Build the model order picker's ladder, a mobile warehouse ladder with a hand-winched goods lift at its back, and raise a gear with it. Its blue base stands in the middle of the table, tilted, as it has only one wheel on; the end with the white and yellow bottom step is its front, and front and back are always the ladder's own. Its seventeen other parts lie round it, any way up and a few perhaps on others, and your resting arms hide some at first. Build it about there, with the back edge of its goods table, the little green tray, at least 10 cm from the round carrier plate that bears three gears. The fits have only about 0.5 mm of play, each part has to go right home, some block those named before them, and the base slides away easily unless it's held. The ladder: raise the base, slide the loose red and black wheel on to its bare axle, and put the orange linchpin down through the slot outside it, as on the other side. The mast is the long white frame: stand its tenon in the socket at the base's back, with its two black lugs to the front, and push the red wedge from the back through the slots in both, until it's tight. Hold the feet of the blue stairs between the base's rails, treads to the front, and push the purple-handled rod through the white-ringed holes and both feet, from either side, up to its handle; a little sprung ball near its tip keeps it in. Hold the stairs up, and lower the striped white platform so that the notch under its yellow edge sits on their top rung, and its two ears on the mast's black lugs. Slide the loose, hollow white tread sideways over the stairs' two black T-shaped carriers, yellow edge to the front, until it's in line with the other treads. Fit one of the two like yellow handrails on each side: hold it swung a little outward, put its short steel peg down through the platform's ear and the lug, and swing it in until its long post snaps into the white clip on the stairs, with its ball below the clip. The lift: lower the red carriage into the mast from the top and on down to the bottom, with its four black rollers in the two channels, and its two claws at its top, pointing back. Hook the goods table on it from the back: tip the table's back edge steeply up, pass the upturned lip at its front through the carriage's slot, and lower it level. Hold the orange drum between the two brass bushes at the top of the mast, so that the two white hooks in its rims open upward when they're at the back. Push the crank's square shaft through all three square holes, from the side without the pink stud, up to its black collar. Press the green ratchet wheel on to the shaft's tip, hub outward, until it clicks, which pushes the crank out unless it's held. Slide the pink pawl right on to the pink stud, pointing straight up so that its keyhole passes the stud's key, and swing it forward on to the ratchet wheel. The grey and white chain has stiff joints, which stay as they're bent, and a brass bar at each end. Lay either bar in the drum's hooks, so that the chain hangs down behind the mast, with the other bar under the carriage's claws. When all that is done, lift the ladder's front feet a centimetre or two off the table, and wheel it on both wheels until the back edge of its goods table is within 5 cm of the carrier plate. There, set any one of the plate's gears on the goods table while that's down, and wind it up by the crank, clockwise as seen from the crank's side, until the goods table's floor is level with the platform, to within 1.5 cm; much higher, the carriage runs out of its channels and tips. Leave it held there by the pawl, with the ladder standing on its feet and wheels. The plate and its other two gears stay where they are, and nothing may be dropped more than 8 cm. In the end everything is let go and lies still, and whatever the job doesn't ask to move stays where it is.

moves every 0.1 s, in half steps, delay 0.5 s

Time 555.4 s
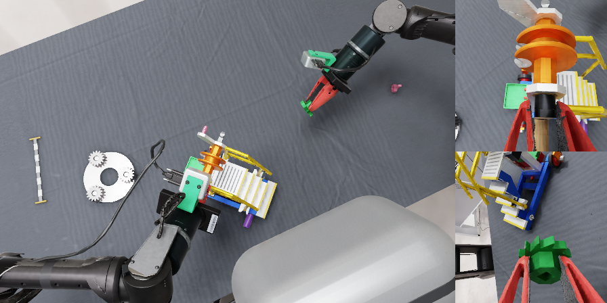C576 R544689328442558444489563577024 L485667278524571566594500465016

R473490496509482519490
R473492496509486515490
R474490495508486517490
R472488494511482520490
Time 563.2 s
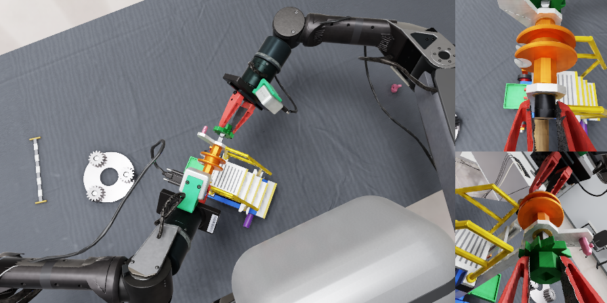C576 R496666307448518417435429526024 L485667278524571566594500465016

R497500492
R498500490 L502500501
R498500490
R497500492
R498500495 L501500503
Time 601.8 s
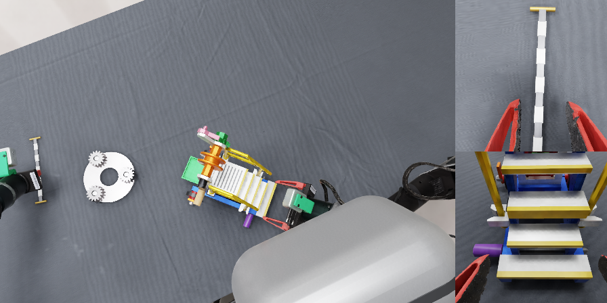C576 R525714276419550531536501593089 L370720292488587547597500523033

R483510508 L496520509
R481504507 L503520512503502499500
R481504507 L501518512
R484504506 L501516507
R485504504502500501500 L501514507
R488500503 L503510508
R488500503 L503510508
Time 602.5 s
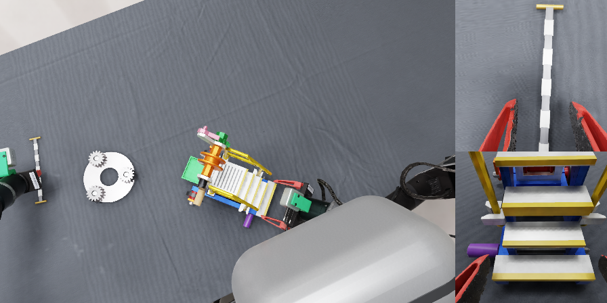C576 R524717277420551531537501593089 L368723293488587548597501523038

R487500505 L503508508
R488502508 L503508508
R487500505 L501508507
R489500504 L501508507
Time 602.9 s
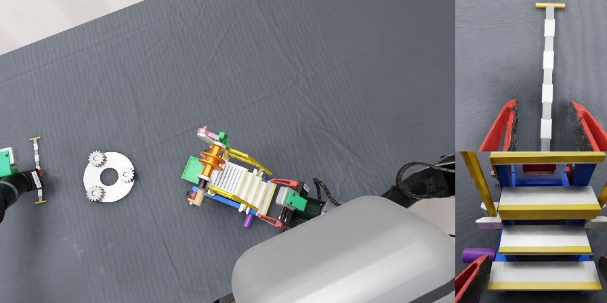C576 R521718277420551531537501593089 L367726294488587548597500523038

R489498504 L503508508
R489500504 L504506506
R489500504 L504506506
R490498502 L502506505
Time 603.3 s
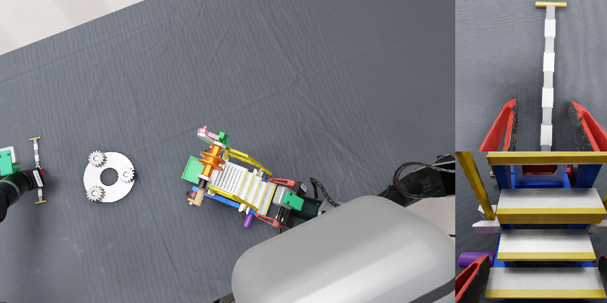C576 R520719278420551532537500593089 L367727295488587548597500523038

R490498502 L502506505
R492498503 L502504505
R492498503 L502504505
R490498502 L502506505
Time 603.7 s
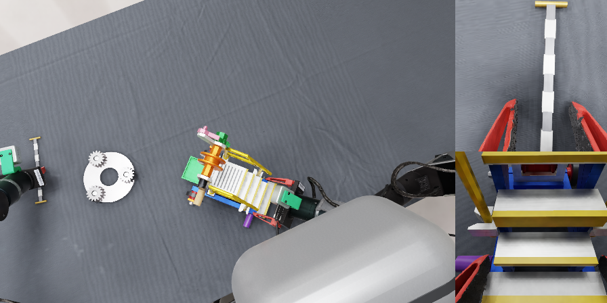C576 R519720278420551532537500593089 L367728296488587548597500523038

R489498504 L502506505
R489498504 L504506506
R492498503 L504504506
R490500502 L502504505
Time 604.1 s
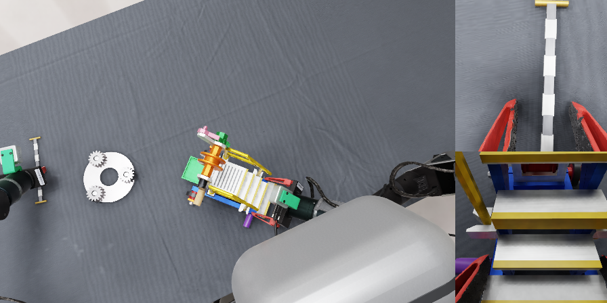C576 R519720279420551532537500593089 L367729296488587548597500523038

R490498502 L502504505
R493496501500500500460 L503504503500502500462
R495496502500500500460 L504502502500502500462
R496496500500500500460 L506504501499500497477
